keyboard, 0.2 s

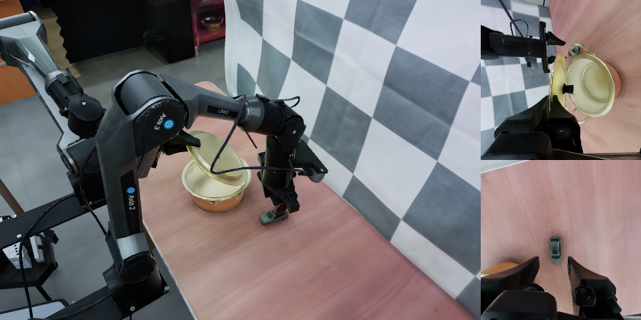R 80 581 504, 2 100 3, 35 2 -94, 50. L -101 476 575, 88 44 17, -43 90 -9, 7. Camera 645, 0 67 74, 100 0 0

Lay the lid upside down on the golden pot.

R> f6 k1 j1 L> d2 w1 x7
